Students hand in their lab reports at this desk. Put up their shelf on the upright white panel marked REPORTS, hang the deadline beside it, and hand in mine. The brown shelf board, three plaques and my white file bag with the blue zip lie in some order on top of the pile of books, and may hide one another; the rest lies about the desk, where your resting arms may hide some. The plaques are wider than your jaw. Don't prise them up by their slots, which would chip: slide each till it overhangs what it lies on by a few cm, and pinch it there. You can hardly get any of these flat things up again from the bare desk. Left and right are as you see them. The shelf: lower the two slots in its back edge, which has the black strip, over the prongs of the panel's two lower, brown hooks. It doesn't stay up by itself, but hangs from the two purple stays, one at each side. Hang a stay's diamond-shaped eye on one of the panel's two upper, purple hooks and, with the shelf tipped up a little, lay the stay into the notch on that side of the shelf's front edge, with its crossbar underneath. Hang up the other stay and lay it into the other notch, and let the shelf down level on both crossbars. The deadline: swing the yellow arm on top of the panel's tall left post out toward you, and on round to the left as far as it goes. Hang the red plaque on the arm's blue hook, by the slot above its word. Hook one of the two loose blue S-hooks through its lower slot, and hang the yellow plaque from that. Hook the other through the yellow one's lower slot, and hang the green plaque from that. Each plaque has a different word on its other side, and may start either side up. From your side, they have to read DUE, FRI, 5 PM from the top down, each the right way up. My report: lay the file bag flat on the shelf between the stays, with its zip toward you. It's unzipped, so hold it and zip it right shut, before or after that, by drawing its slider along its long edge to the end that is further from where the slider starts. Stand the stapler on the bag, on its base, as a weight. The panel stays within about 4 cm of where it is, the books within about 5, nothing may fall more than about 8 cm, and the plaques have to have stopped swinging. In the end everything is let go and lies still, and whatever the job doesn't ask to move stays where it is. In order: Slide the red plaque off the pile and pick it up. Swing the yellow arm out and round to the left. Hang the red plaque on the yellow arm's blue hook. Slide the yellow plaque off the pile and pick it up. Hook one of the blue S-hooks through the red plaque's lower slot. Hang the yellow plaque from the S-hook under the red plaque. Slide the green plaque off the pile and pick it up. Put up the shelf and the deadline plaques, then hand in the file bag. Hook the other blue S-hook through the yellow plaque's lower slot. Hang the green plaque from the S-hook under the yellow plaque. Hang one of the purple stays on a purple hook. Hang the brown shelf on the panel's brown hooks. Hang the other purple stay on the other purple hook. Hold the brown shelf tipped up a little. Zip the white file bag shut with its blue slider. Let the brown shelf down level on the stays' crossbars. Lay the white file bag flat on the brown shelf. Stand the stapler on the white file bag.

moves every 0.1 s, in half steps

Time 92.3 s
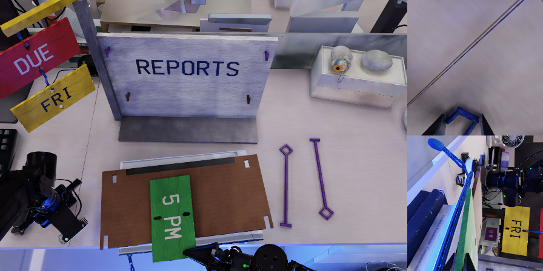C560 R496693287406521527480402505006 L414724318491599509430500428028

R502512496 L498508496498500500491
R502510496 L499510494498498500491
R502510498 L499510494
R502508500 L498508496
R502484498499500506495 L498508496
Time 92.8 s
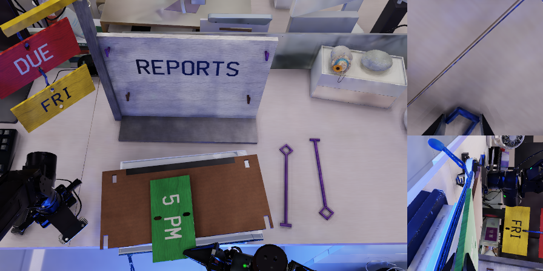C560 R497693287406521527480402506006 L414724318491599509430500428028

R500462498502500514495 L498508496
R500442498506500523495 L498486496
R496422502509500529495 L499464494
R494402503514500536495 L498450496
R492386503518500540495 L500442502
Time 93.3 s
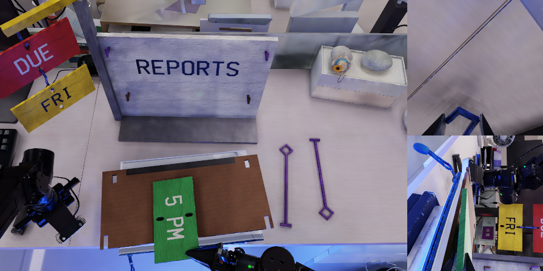C560 R498689286405516527486401509005 L414719317491599508430499428028

R492400503518500534495 L500462500
R493410505519500530496 L500482498
R493422505519500526496 L500492500
R494426503520500524496 L500492502
R492426503520498524496 L500492504
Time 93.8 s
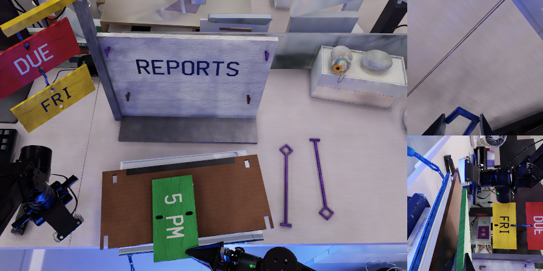C560 R498685286405511527491401509005 L414716316491599507430499428028

R493426505520500524496 L500492504
R494436503518500520496 L500494504
R498456502513500513496 L500496502
R500472502507500509496
R500484502503500506496
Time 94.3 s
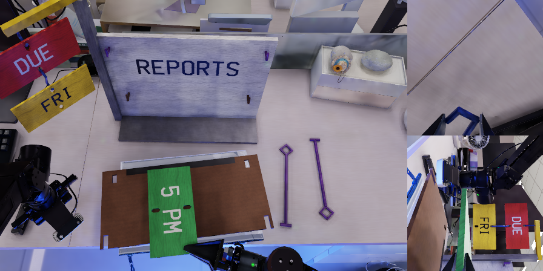C560 R497678286404501528499400502005 L414715317491599508431499428028

R500490500
R500496500
R500498500
R500500500
hold
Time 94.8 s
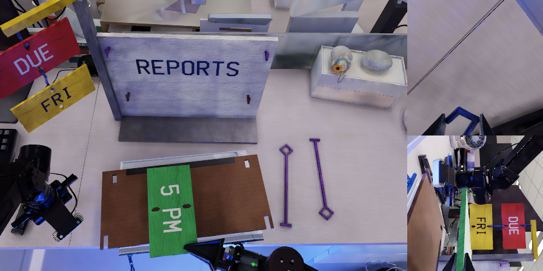C560 R497677286404500527500400501005 L414715317491599508431500428028

L504486521521506492490
L508470541540510484490
L512450572569518473490
L518440592586526469490
L519426607601540473490
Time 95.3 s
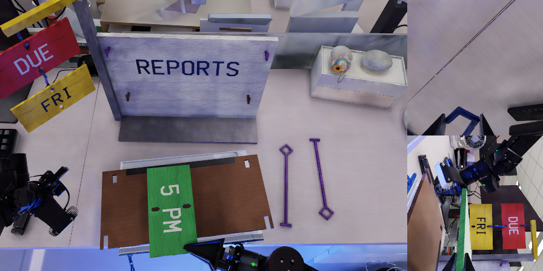C560 R497677286404500527500400501005 L415707329509587549428540443028

L520416615611548480490
L519412609615556494490
L520410599618560505490
L519422583616562520490
L519432568617560533490
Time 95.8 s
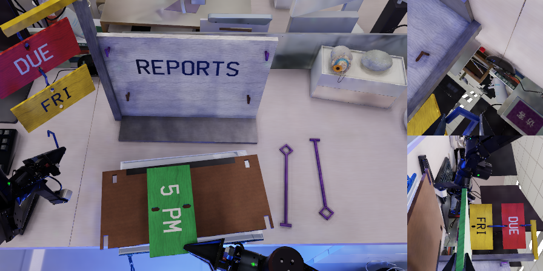C560 R497677286404500527500400501005 L418694351543525587422559522028

L521448550608556542490
L522462539600550547490
L520474524580538543490
L517488514562528537490
L519486512541518527490
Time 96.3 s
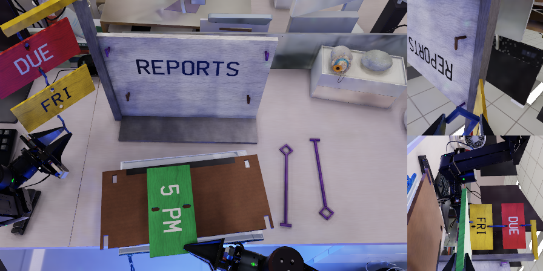C560 R497677286404500527500400501005 L421690360568490572428510569028

L521486514526510517490
L524484517513504507490
L526488517508502505490
L515494514
L503494506
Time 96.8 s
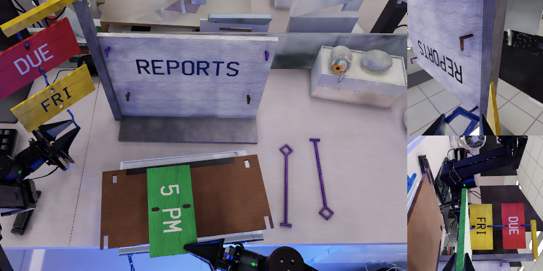C560 R497677286404500527500400501005 L426688364572489568431501573028

L496494502
L496494500
L496494500
L498494500
L498494500
L500496500
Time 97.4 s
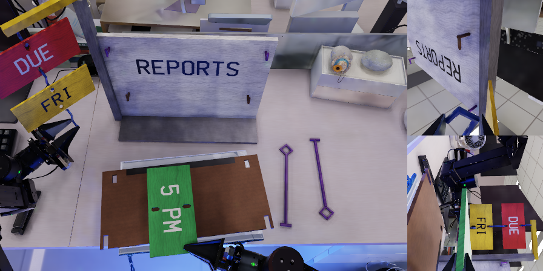C560 R497677286404500527500400501005 L426687364571488569431500572028

hold
hold
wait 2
L491500505508500505490
L483500512515500512490
L478504516513500511490
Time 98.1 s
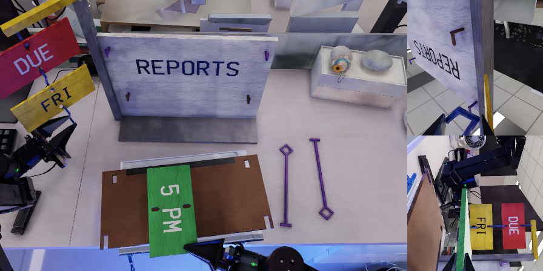C560 R497677286404500527500400501005 L424686366571486569430492571028

L482510514503502506490
L489514513
L489518513
L489522511
L489522511
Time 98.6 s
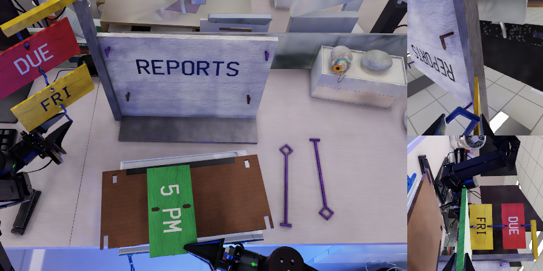C560 R497677286404500527500400501005 L421687369572486568430489571028

L493518507
L498514502
L500510500
L500508500
L500508500
L500508500
L500508500
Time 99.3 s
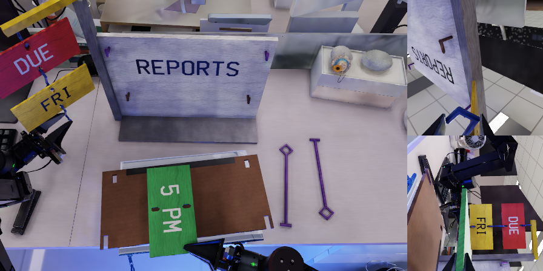C560 R497677286404500527500400501005 L420689369572487568431489571028

L500506500
hold
hold
hold
hold
R491464493502494502496 L500500500500500500523
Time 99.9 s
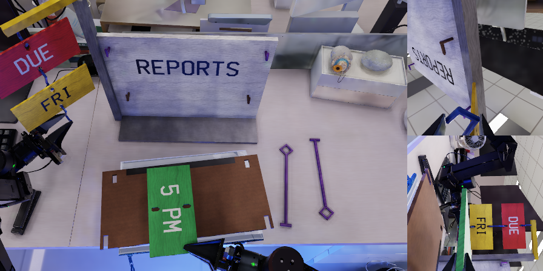C560 R497676286404500527500400501005 L420689369572487568431490572030

R485430488502490504496 L500500500500500500523
R476388481501482506496 L500500500500500500517
R472376477500478502496
R471374475498476502496 L482498482
R471380475498478500496 L463498466498498502500
